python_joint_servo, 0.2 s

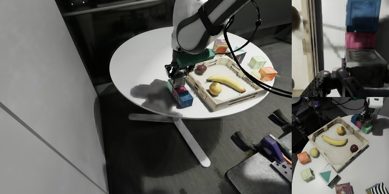R joints 16 33 2 -112 -2 144 28, 587 192 88, 0 0 -100, 12 99 0, 54. Camera 147 533 547, 65 -25 -72, -42 -90 -7
arm.servo_j([0.277, 0.574, 0.043, -1.947, -0.037, 2.518, 0.485])
arm.gripper.move(0.054)

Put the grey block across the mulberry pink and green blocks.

arm.servo_j([0.277, 0.572, 0.046, -1.948, -0.036, 2.515, 0.485])
arm.gripper.move(0.015)
